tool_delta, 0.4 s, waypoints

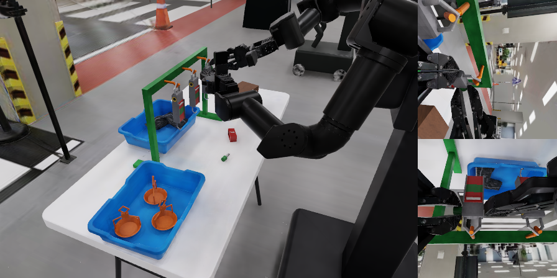R 14 441 1178, -90 41 18, -39 -91 14, 18. L -18 446 1109, -33 9 94, 94 0 33, 0. Camera 721, 0 57 83, 100 0 0

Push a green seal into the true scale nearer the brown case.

R499500499500501500488 L500499499500500500500
